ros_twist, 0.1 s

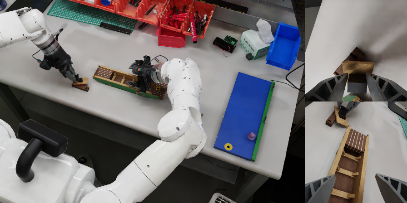R 538 53 78, 0 79 -61, 84 32 43, 53. L 439 268 40, 1 -46 -89, 69 64 -32, 24. Camera -101 -397 1181, 45 24 -86, 48 -88 0

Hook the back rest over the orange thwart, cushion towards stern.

right_twist: {linear: {x: -0.006, y: 0.011, z: 0.027}, angular: {x: -0.01, y: -0.64, z: 0.27}}
right_gripper: {position: 0.052}
left_twist: {linear: {x: 0.025, y: -0.014, z: 0.085}, angular: {x: 0.09, y: 0.00, z: 0.46}}
left_gripper: {position: 0.000}
